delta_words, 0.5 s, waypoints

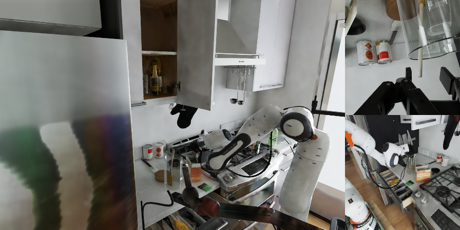R 53 543 1162, -69 52 51, -67 -17 -73, 46. Camera 782, 0 25 97, 100 0 0

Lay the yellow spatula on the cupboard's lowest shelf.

R left 49 down 14 away 39 tipaway 2 ccw 1 tipleft 3 close 1
